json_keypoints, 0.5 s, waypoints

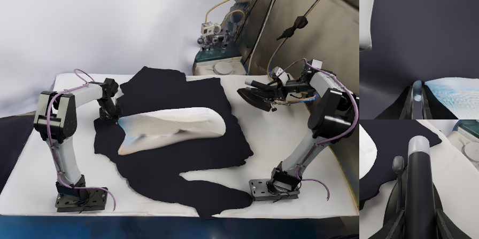R 430 -447 176, 48 60 -64, 81 -59 6, 31. L 371 314 34, -1 0 -100, 23 -97 0, 9. Camera -155 13 869, 53 -3 -85, -5 -100 1
{"right": {"points": [372.4, -519.0, 252.5, 409.6, -432.2, 174.1, 450.9, -462.2, 177.1]}, "left": {"points": [372.3, 313.9, 154.5, 374.2, 300.0, 34.4, 367.7, 328.0, 34.5]}}

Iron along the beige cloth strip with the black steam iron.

{"right": {"points": [358.8, -592.0, 211.8, 411.3, -509.8, 141.2, 426.3, -523.0, 139.9]}, "left": {"points": [372.3, 313.9, 154.5, 373.3, 304.1, 34.4, 368.7, 324.0, 34.5]}}
